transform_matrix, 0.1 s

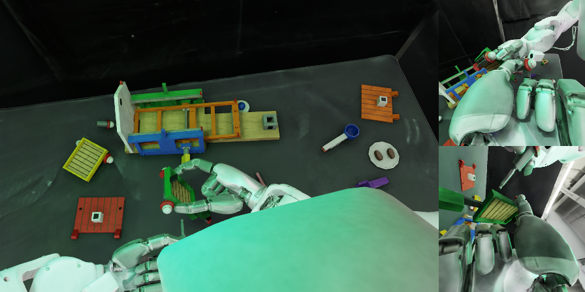R 353 102 168, -6 98 -19, -91 2 41, 69, tips -55 -57 201, -57 -145 201, -25 -78 97, -5 -81 92, 14 -86 82. L 260 110 170, 26 -91 31, -47 -40 -79, 10, tips -42 84 192, -43 103 192, -27 76 99, -5 78 94, 13 84 84. Camera 159 60 799, 41 -7 -91, -17 -98 0
right matrix: -0.406 -0.912 -0.059 0.353 -0.198 0.025 0.980 0.102 -0.892 0.410 -0.191 0.168; gripper: 0.069; thumb: -0.055 -0.057 0.201; index: -0.057 -0.145 0.201; middle: -0.025 -0.078 0.097; ring: -0.005 -0.081 0.092; little: 0.014 -0.086 0.082
left matrix: -0.844 -0.470 0.257 0.260 -0.055 -0.401 -0.915 0.110 0.533 -0.786 0.312 0.170; gripper: 0.010; thumb: -0.042 0.084 0.192; index: -0.043 0.103 0.192; middle: -0.027 0.076 0.099; ring: -0.005 0.078 0.094; little: 0.013 0.084 0.084

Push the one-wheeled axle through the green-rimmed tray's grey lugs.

right matrix: -0.406 -0.912 -0.059 0.353 -0.198 0.025 0.980 0.102 -0.892 0.410 -0.190 0.168; gripper: 0.055; thumb: -0.056 -0.057 0.201
left matrix: -0.845 -0.468 0.258 0.261 -0.057 -0.402 -0.914 0.106 0.532 -0.787 0.313 0.172; gripper: 0.000
